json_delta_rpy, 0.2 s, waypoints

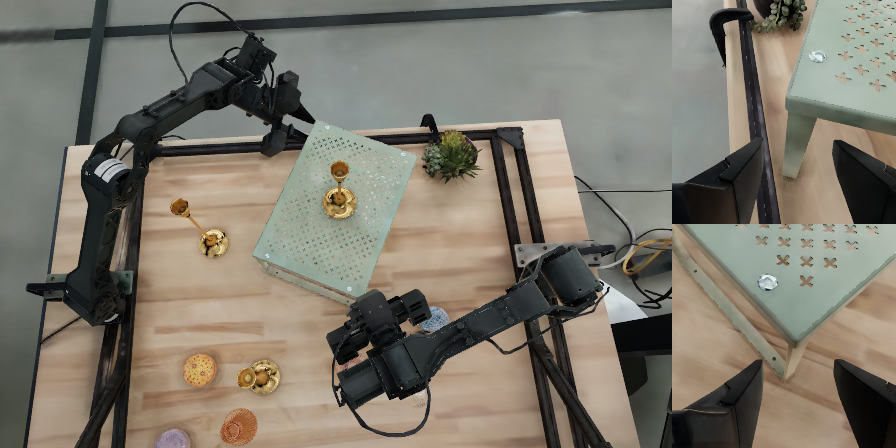R -43 -75 121, 61 23 -75, 39 -92 3, 41. L 348 19 120, -18 -77 -61, -98 21 3, 40. Camera -161 -13 995, 31 -2 -95, -6 -100 0

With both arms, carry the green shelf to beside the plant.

{"right": {"position": {"x": 4.0, "y": 2.0, "z": -4.9}, "rotation": {"roll": 0.2, "pitch": 0.1, "yaw": -0.6}}, "left": {"position": {"x": -0.9, "y": -4.2, "z": -5.2}, "rotation": {"roll": -0.1, "pitch": 0.0, "yaw": 0.1}, "grip": 0.49}}
